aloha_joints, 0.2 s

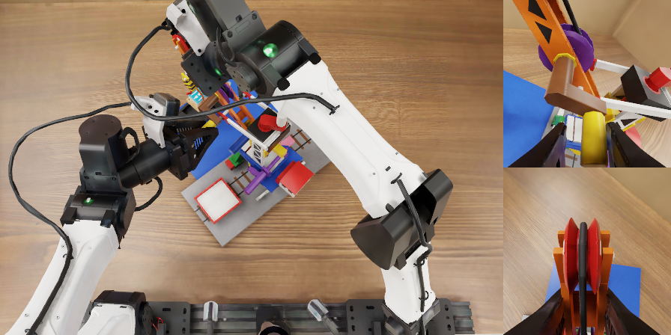R joints 40 121 129 -57 -3 -6, 414 113 286, 47 47 -75, 72 -69 2, 27. L joints -4 65 34 5 46 -11, 313 105 226, 57 -76 -30, -60 -64 49, 27. Camera 29 21 890, 31 1 -95, -1 -100 -1
[-0.077, 1.141, 0.586, 0.094, 0.800, -0.187, 0.30, 0.703, 2.105, 2.249, -0.993, -0.055, -0.098, 0.30]

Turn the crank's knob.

[-0.052, 1.126, 0.588, 0.064, 0.834, -0.165, 0.30, 0.703, 2.106, 2.249, -0.993, -0.055, -0.099, 0.24]
